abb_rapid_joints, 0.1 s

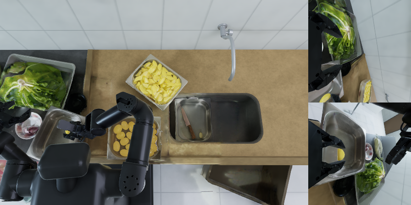R joints -90 -9 124 -114 -96 6 -29, 255 218 319, 14 70 -70, 96 -26 -6, 52. L joints 3 8 46 -130 -31 46 -91, 385 435 419, 76 -32 -57, -41 -91 -4, 103. Camera 89 -307 1548, 26 0 -96, 0 -100 0
T_ROB_R: MoveAbsJ [-90.4,-8.7,123.8,-114.1,-95.7,6.2,-29.1], vmax, fine, tool0;
T_ROB_R: g_MoveTo 51.9;
T_ROB_L: MoveAbsJ [2.8,8.0,46.2,-130.0,-30.6,45.5,-90.7], vmax, fine, tool0;
T_ROB_L: g_MoveTo 103.0;

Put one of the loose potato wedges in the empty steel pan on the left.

T_ROB_R: MoveAbsJ [-86.0,-3.9,124.5,-106.1,-94.4,5.4,-27.1], vmax, fine, tool0;
T_ROB_R: g_MoveTo 48.0;
